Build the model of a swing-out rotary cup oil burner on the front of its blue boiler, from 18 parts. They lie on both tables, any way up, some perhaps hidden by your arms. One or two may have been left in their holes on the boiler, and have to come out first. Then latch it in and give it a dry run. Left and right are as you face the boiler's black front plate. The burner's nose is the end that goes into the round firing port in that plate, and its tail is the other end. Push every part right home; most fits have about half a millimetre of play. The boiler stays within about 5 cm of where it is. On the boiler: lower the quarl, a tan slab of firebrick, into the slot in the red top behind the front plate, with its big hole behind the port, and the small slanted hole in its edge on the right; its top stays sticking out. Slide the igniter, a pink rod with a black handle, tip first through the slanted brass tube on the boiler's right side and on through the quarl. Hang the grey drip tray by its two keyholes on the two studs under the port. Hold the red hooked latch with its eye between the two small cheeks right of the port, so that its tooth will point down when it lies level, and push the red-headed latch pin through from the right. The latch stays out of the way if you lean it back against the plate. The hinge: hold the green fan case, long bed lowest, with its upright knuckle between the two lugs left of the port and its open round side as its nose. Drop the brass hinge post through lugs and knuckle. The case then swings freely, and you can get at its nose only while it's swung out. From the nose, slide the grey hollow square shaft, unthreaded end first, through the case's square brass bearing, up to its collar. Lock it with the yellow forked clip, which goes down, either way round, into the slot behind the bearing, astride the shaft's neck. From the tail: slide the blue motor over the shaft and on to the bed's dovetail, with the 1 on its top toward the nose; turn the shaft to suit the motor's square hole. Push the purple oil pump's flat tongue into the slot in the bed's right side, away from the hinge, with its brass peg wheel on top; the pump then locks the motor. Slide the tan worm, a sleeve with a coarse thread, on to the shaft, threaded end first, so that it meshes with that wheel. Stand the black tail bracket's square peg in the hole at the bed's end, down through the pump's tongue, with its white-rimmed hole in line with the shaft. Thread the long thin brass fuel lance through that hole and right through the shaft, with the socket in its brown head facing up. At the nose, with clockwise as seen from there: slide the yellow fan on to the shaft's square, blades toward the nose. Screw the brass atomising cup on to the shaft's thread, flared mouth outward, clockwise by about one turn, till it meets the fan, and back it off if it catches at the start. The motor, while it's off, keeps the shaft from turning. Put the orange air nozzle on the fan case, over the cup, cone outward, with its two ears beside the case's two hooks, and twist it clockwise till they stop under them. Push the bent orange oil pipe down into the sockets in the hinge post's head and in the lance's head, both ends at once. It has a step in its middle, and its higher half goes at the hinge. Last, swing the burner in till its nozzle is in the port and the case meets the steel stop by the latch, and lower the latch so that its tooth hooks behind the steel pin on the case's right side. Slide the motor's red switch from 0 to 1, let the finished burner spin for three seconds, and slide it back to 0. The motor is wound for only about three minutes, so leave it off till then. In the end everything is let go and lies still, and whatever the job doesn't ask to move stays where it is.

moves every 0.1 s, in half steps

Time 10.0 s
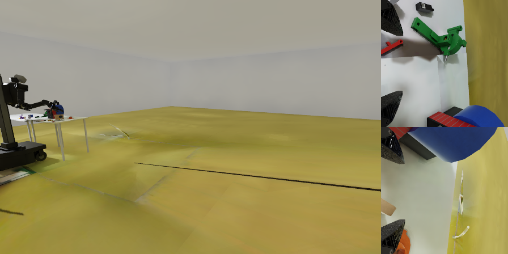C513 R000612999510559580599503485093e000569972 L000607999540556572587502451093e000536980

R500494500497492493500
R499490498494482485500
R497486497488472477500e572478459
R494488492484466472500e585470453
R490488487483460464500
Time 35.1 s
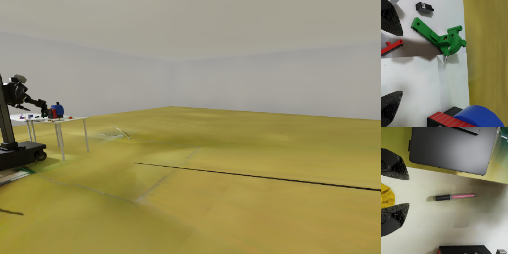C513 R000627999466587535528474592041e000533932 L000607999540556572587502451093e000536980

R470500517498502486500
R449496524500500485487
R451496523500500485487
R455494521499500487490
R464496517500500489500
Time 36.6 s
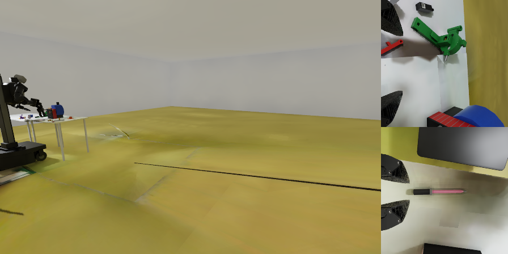C513 R000627999488593534524470592029e000543934 L000607999540556572587502451093e000536980

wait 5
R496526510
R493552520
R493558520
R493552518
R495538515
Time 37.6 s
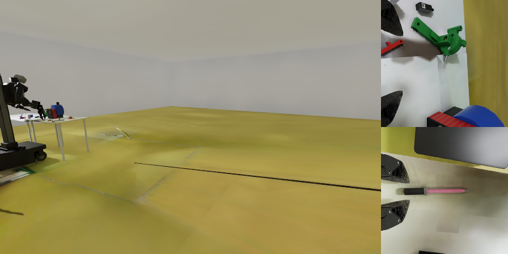C513 R000638999488593534524470592029e000548938 L000607999540556572587502451093e000536980

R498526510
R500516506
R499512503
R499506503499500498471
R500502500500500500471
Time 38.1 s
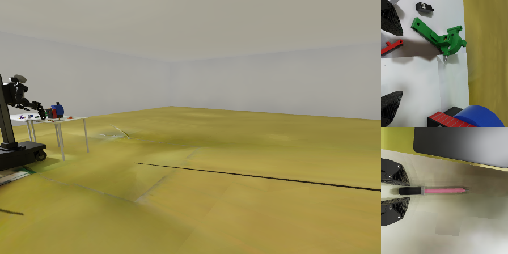C513 R000641999489594534524470592017e000550940 L000607999540556572587502451093e000536980

R500502500500500500480
R502502499500500500486
R502502499500500500486
R502502499500500500486
R502494499
R502488499
R501466497
R499450498
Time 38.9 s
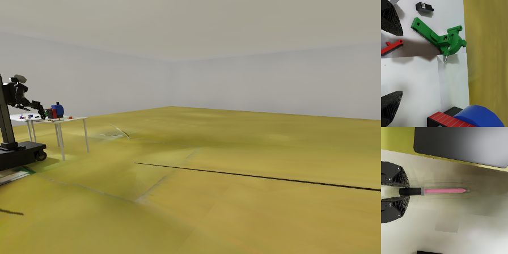C513 R000636999489594534524470592014e000549940 L000607999540556572587502451093e000536980

R500442500
R500444500
R502466499
R500488500
hold
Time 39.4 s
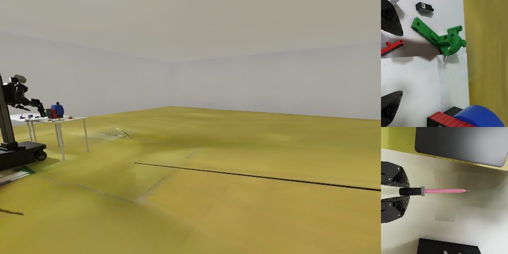C513 R000627999489593534524469592014e000547938 L000607999540556572587502451093e000536980

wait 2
R514486507
R529472516501500497490
R553452534506502489490
R564442538509504485490
R578428545514504477490
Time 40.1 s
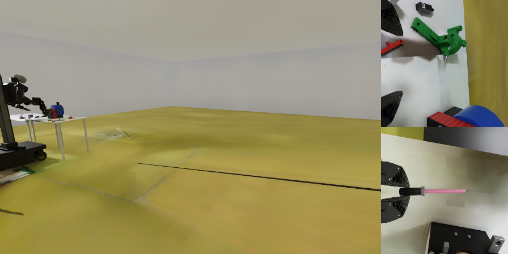C513 R000618999497593537523464591014e000547940 L000607999540556572587502451093e000536980

R584422545516506471490
R584420545516506471490
R585420542518506471490
R588420543517506469490
R585420542517506469490
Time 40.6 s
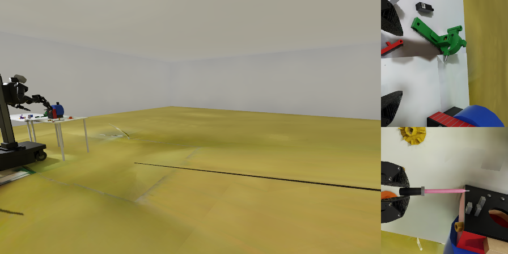C513 R000598999523584550516447583014e000546942 L000607999540556572587502451093e000536980

R577426543517506473490
R570432542516504476490
R541452541511504480490
R517472541508504483490
R486498534504500494490
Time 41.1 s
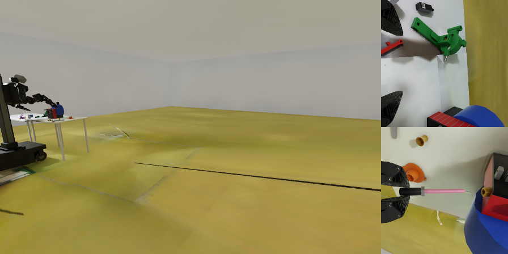C513 R000585999539572557508436576014e000548948 L000607999540556572587502451093e000536980

R475512524
R483510511
R493504503
hold
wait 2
R491506504
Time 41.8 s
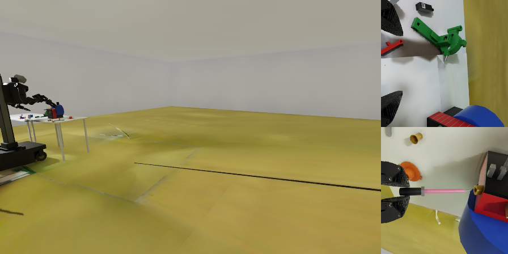C513 R000587999539572557507436576014e000551951 L000607999540556572587502451093e000536980

R482510508
R485508506
R493504505
R497504503
R493506505
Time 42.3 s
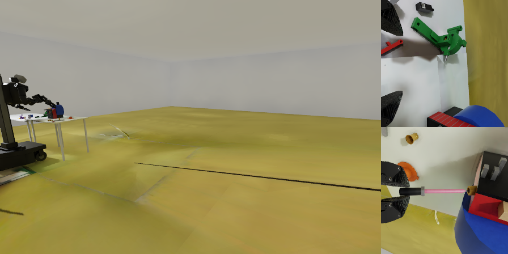C513 R000588999539572557507436576014e000553952 L000607999540556572587502451093e000536980

R493504505
R493504505
R495504504
R493504503
R493504503
